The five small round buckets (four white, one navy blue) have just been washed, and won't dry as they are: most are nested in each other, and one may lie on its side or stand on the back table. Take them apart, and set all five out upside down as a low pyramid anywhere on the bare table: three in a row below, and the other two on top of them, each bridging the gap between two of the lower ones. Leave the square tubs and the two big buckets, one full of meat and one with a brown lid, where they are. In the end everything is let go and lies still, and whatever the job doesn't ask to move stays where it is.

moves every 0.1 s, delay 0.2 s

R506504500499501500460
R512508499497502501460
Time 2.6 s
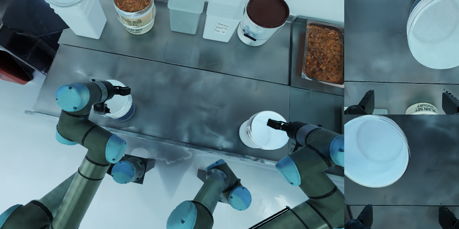C576 R618676289507590544402499518087 L438671327508587549401500516088

R529520497493505502460
R541528496490507504477
R555538493487509504492
R559543490485510505500
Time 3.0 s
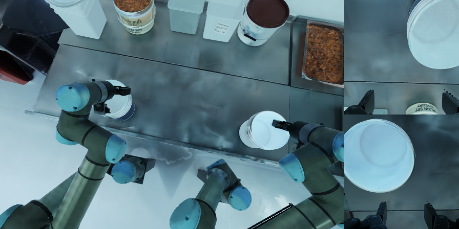C576 R627682288507593537403498523046 L438671327508587549401500516088

R561548485484510505500
R559549483484510505500
R554551480485509505500
R549553480485508505500
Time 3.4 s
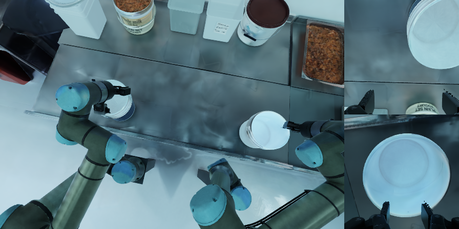C576 R648699283504598517406498535045 L438671327508587549401500516088

R536549483489506504500
R526546487492505503500
R512531493496503501500
R506521496
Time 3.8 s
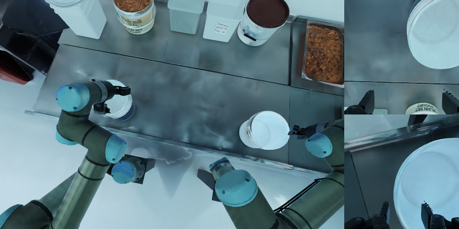C576 R663717277500600502410499543045 L438671327508587549401500516088

R500508499
R500504500
hold
hold
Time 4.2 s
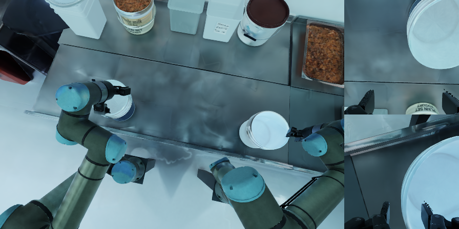C576 R664722276500600500410500544045 L438671327508587549401500516088

R500504500
R500508500
R500516500
R500522500
R500524499
R500523499
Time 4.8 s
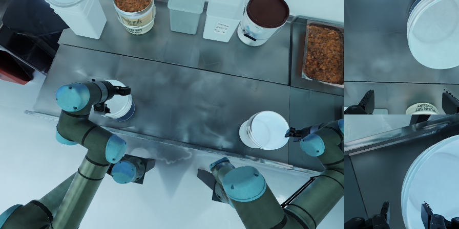C576 R664727276500600500410500544045 L438671327508587549401500516088

R500516499500499500460
R500510500500499500460
R500504500500499500460
R500502500500500500472
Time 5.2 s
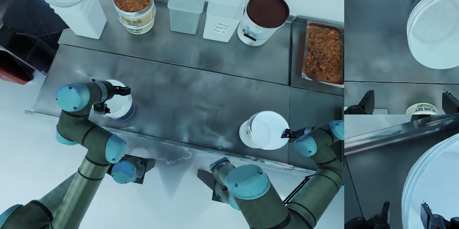C576 R664734276500600500410500544027 L438671327508587549401500516088

R500501500500500500487
R500501500500500500487
R500501500500500500487
R500493500 L496509501498498504500
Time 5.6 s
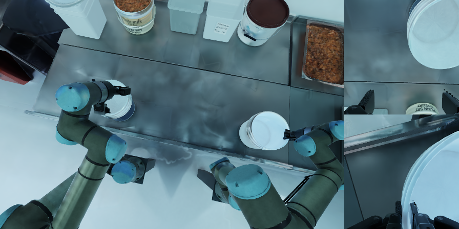C576 R664734276500600500410500544013 L438671327508587549401500516088

R500486500 L493518501496496508500
R501465500 L483534504494492521469
R502451501 L475543505493489531469
R502432501 L473535513499491544470
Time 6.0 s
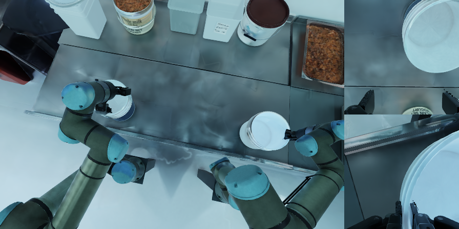C576 R664729276500600500410500544013 L436677327496589545401490511086

R501425500 L476522519505495549487
R498424504 L497498530515505550500
R495430509 L513484536520511547500
R486448525500501500490 L541472539523520539500
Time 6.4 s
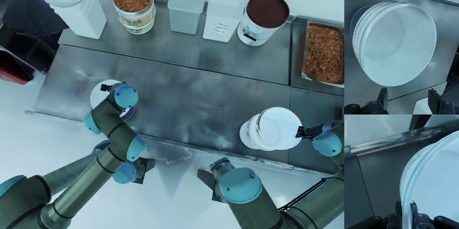C576 R665704276500600500410500544013 L427686333444569546423436502056

R480462537 L555471536523524534500
R468483553 L571474528520528526500
R462492561500501500490 L576478522518528522500
R453500564 L581486513515529517500
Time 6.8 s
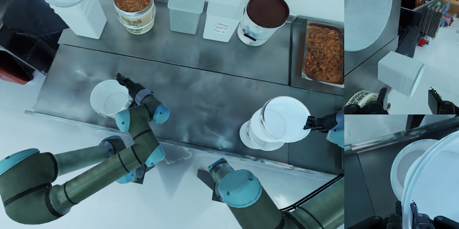C576 R658688288500600500410500545013 L445676347440523577460408496057

R451500562 L583491507513529515500
R446501557500501500490 L583497498510529512500
R444501555 L582500494508528510500
R440501550 L582506486505529508500
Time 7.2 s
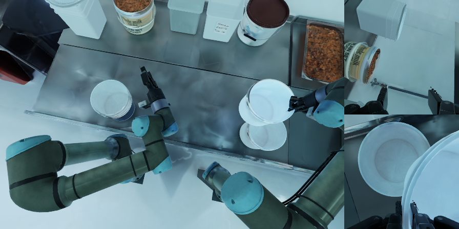C576 R639688311500600500411500546013 L475672350470498595478403491057

R437502548500501500490 L581510482504529508500
R434502543 L578515474503528508500
R432503540500502500490 L574518471502527508500
R430503535 L571522464500527507500
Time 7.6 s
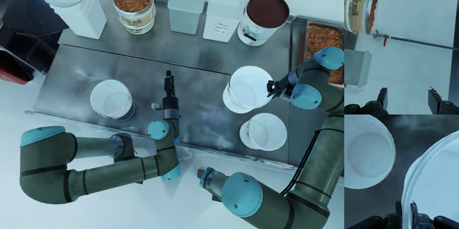C576 R616689328500600499412500547012 L504675345506491599485402492057

R428504532 L568525461499527507500
R436503525 L558526461498524506500
R443503520 L548525464498520506500
R464502511 L530517475498513504500
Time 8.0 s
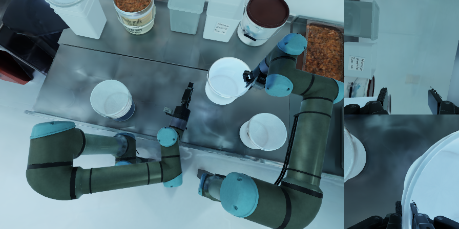C576 R590691339500600499412500548012 L529684331540494591492400497057

R476501507501501500490 L519511484498509503500
R492500503 L507504494499504501500
R496500502 L503502497
hold
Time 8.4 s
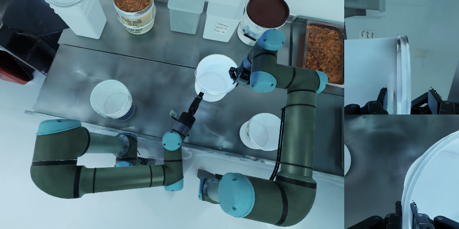C576 R580691342500600500413500549012 L538688324552498585496400500057

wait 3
L503500503
L505501506
L510501513
L512501517
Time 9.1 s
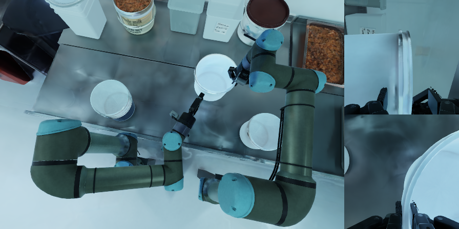C576 R580691342500600500413500549012 L539689325552498585495400500057

L513501519499499500500
L511501517
L507501511
L504500507
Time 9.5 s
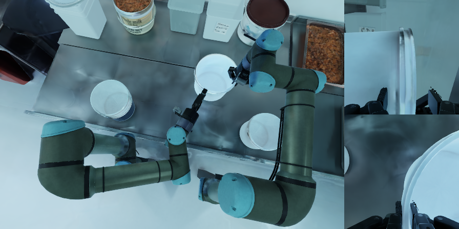C576 R580691342500600500413500549012 L543689331551498586495400501057

L502500502500500500460
L501500502500500500460
L500500501500500500460
L500500501500500500461
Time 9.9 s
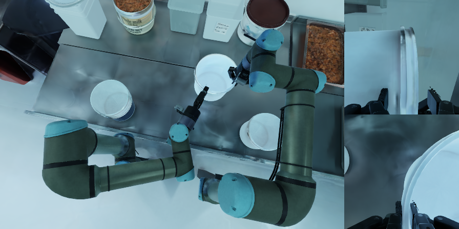C576 R580691343500600500413500549012 L544689333551498586496400501039

L500500500500500500471
L500500500500500500471
R499499499499500500533 L500500500500500500471
R499498499499500500533
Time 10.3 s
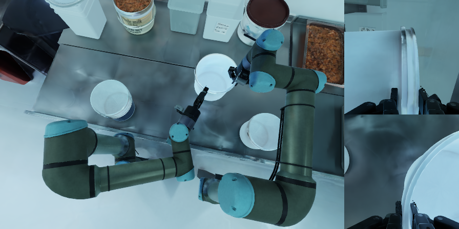C576 R580691343500600500413500549013 L544689333551498586496400501029

R499486500500500500533
R500475502501500500522
R500458502500500500509 L499501502501500503490
R500449501 L498503503503500505490
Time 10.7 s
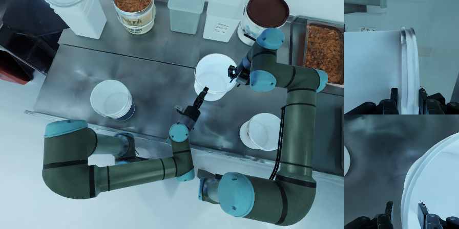C576 R580687342500600500413500549045 L544689333551498586496400501029

R500452500 L492511510508498515490
R500463500 L487517515513497524490
R500480500 L479527522518496537490
R500490500 L475531525521496543490
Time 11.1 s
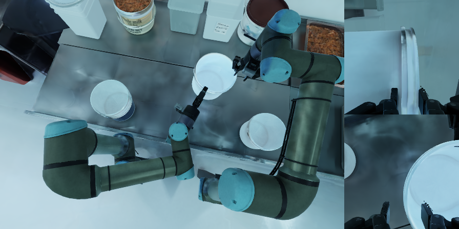C576 R580671342499600499413500549045 L541692336550499587512401492029

L470534527522496548490
L468534526522496549490
L466534525521496550490
L465535524520497550490
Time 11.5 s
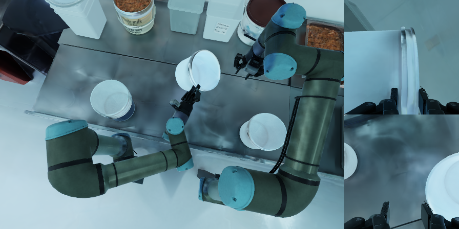C576 R580669342499600499413500549045 L531704345544504590565430471029

L464534523519498551490
L462535521518499552490
L461534519517499552490
L459535518515500552490
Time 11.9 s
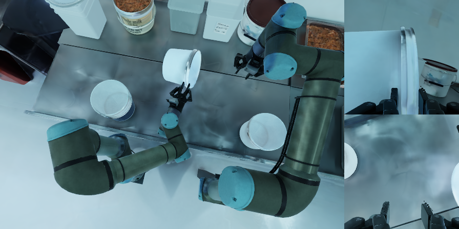C576 R580669343500600499413500549045 L517717353537509592593492463029

L458534516514500552490
L457534515513501552490
L456534513513502553490
L455534512511503553490
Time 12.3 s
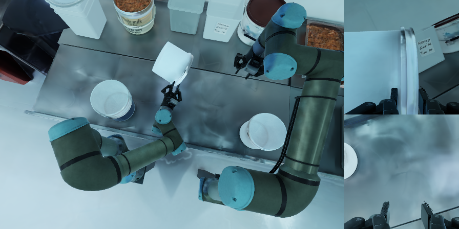C576 R580669342500600499413500549045 L502729359529514594575557468029

L455534509510504551490
L457535507508504549490
L466538504506503538490
L475541502504502529490
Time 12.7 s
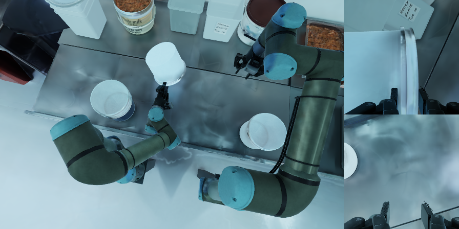C576 R580669342500600499413500549045 L485742363522520595522594475029

L487536500502502515490
L493530500500501507490
L498517500
L499509500
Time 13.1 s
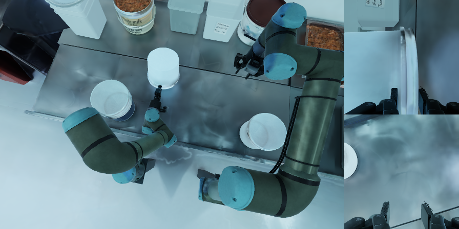C576 R580669342500600499413500549045 L479754363519522596496598478029

hold
hold
hold
hold
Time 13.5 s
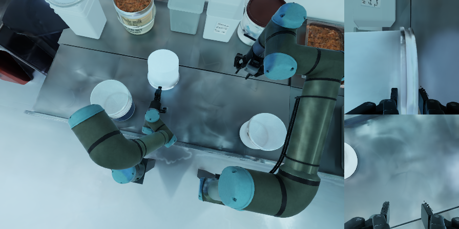C576 R580669342499600499413500549045 L479757363519523596496597478029

R502507497498500502500 L500502500
R504514493495500504500 L500504500
R508531480487501513511 L500509500
R511543471480503520511 L499513499
R512550460475506531510 L499514499499501500490
R510547456474509536500 L499513499
R508534459476515543500 L500508500
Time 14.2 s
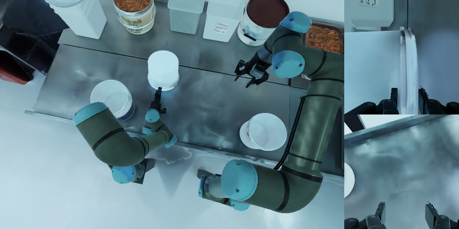C576 R583682333477595478415492552056 L478761363519523595496597477029

R507522466477519544500 L500505500
R511506479482524545500 L500501500500500500538
R514498488485527544500 L500501500500500500538
R524490502489532542500 L500501499499500501538
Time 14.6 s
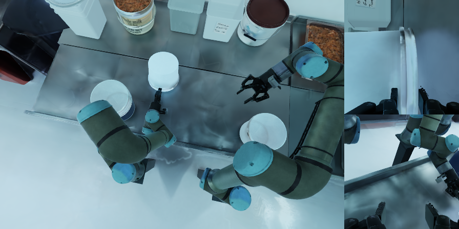C576 R586691319426558465441470575056 L478763363520523595496597477029

R531487510490535540500 L499501499497500501528
R546487518491539537500 L499500495494500501516
R555489522491541534500 L500498492492501501500
R568497523490541529500 L497491485493500501500
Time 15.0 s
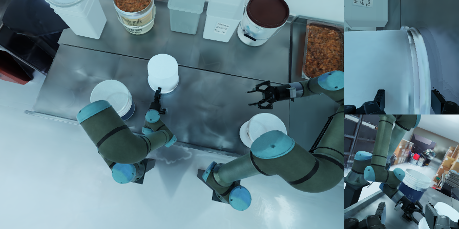C576 R597686322400509500497465593056 L478763362519527594495596473067

R574502522490540526500 L495484480494500501500
R580511516489538522500 L488469483497497500500
R580516511488536520500 L483460491498495500500
R579524502486533518500 L474446504500492500500
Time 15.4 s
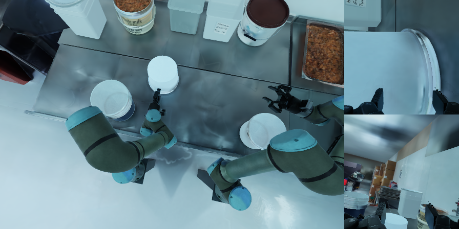C576 R623685330416479550553485583056 L476758356518535592494594466067

R578529497486532517500 L470439513500491500500
R574535489484529515500 L462433516500490500500
R572538485483527515500 L459433513500490500500
R565543476481525516500 L456433506500491500500
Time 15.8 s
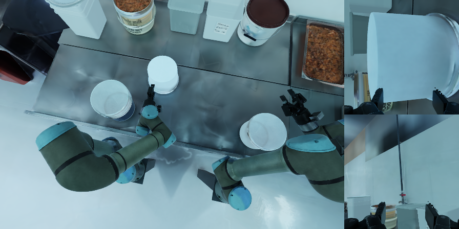C576 R651695330449477583583513555056 L465737359508535593497594465067

R562547471481524517500 L455434502501491499500
R553550463481521518500 L451439497500491500500
R549552459481518518500 L448442495500490500500
R534546460483515516500 L440452493500489500500
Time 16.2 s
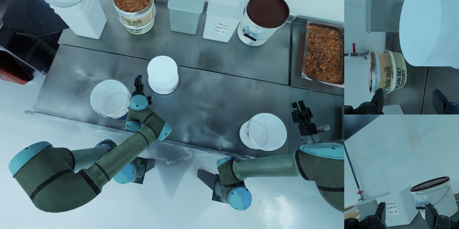C576 R674711321480492598589540522056 L448713360497535594502594465067

R522534468487509512500 L460472495501492499500
R518537462486508514500 L456478495500491500500
R515545450484507520500 L448479493500489500500
R510552437482509525500 L425474490500484500500
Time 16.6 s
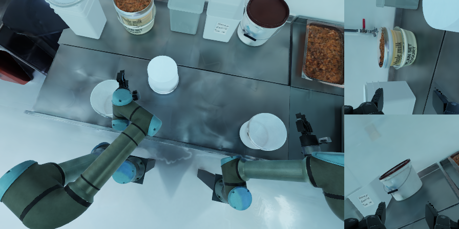C576 R685725308494509599582558500056 L432701358487535593506594465067

R493547436485504527500 L425479485500484500500
R484544436487503527500 L425478482500483500500
R468535439492498529500 L427478476500483500500
R459529441495497530500 L428478473501483500500
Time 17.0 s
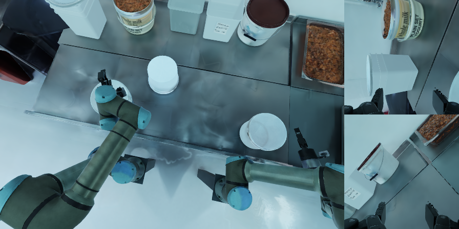C576 R685743284495528596558579480056 L404692352468535588513593467067

R448512445502494531500 L429482468501483500500
R444500447507493531500 L430485464500483500500
R446481456514492528500 L433492459500483500500
R451472463517493525500 L434497456500483500500
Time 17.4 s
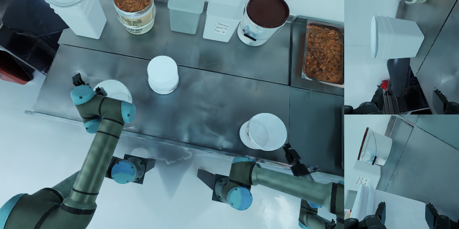C576 R668749263479525595526595481056 L378686341449535579520594471067

R463471481515495517500 L437503452500483500500
R472477493512497512500 L439504449500483500500
R485488505506498505500 L443505445500483500500
R491494508503499503500 L445505442500482500500
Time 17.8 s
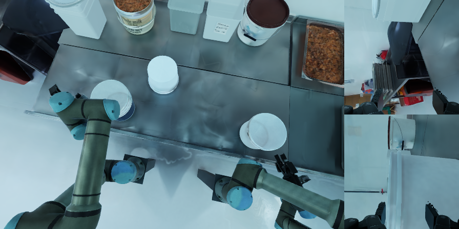C576 R654739254468501595502600500056 L355685323433535566526594476067

R497499507 L450507438500482500500
R498499503 L452507436500482500500
L458510433500483500500
L460513433500483500500
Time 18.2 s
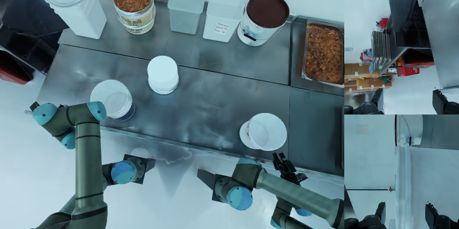C576 R652738256467498595499600502056 L336688301420535549530594482067

L467518430500483500500
L469520430500482500500
L475522428500482500500
L478522426500482500500
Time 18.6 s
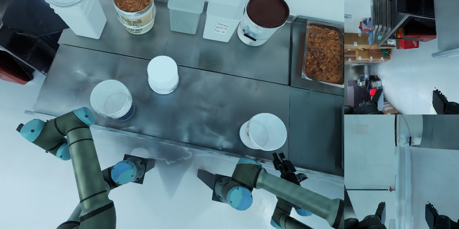C576 R652738256467498594499600502056 L324693279412535532533594489067

L485520432500485500500
L489518439500487500500
L494512459500491500500
L497508473500494500500
